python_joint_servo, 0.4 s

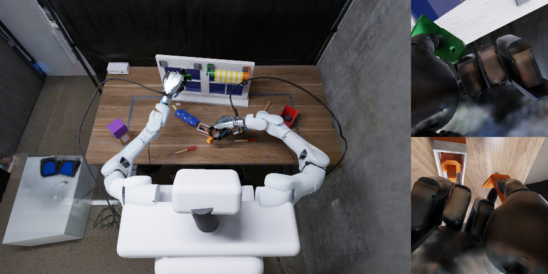R joints -14 -55 -64 -90 -9 37 24, 434 -21 104, -36 40 -85, -70 -71 -4, 4, tips -16 -154 238, -18 -166 238, -5 -142 145, 20 -138 143, 37 -147 131. L joints 29 44 46 -94 48 17 28, 718 129 294, 81 -34 -48, 55 13 83, 4, tips -37 159 225, -38 173 223, -20 155 132, 0 156 130, 15 166 116. Camera -180 -10 1308, 46 2 -89, 2 -100 -2
right.servo_j([-0.239, -0.959, -1.125, -1.574, -0.152, 0.638, 0.422])
right.gripper.move(0.004)
right.move_thumb(-0.016, -0.154, 0.238)
right.move_index(-0.018, -0.166, 0.238)
right.move_middle(-0.005, -0.142, 0.145)
right.move_ring(0.020, -0.138, 0.143)
right.move_little(0.037, -0.147, 0.131)
left.servo_j([0.502, 0.775, 0.794, -1.642, 0.842, 0.291, 0.489])
left.gripper.move(0.004)
left.move_thumb(-0.037, 0.159, 0.225)
left.move_index(-0.038, 0.173, 0.223)
left.move_middle(-0.020, 0.155, 0.132)
left.move_ring(0.000, 0.156, 0.130)
left.move_little(0.015, 0.166, 0.116)

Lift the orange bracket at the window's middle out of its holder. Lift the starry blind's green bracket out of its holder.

right.servo_j([-0.301, -0.978, -1.151, -1.548, -0.092, 0.666, 0.407])
right.gripper.move(0.000)
right.move_index(-0.018, -0.167, 0.239)
right.move_ring(0.021, -0.138, 0.143)
left.servo_j([0.506, 0.871, 0.881, -1.624, 0.911, 0.163, 0.440])
left.gripper.move(0.000)
left.move_index(-0.038, 0.174, 0.223)
